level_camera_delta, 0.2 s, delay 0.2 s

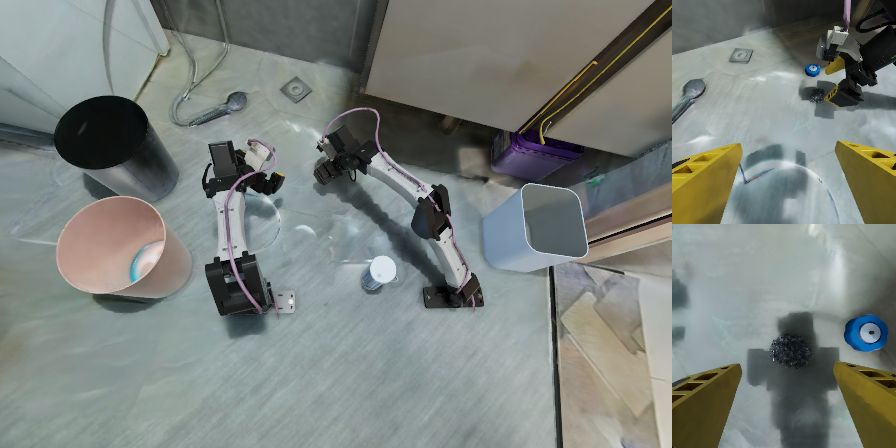R 73 967 568, -34 88 34, 72 1 70, 94. L -128 847 484, 42 64 64, 84 1 -55, 93. Camera 1045, 9 93 35, 100 -10 0

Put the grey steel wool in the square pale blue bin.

R494540510500500500501 L500500500500500500501
